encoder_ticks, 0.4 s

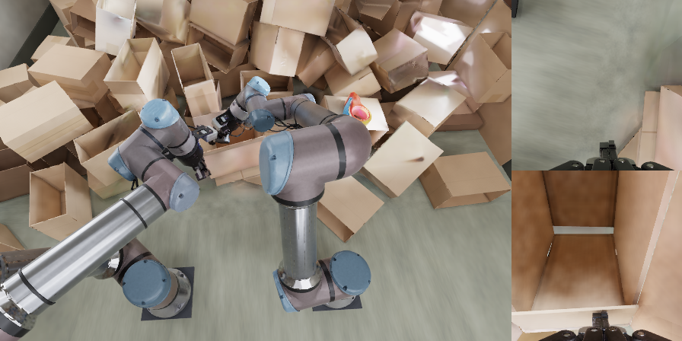R joints 100 -64 97 -119 -49 -96, 535 132 250, -18 65 -74, -97 -26 1, 0. L joints 48 -116 126 -109 -96 33, 325 126 362, 5 -20 -98, 97 26 0, 0. Camera -133 -23 1119, 52 -1 -86, -5 -100 -1
3189,1319,3151,699,1495,961,0,2591,726,3479,803,953,2423,0

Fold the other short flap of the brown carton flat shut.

3176,1314,3146,723,1492,944,0,2591,726,3479,803,953,2423,0
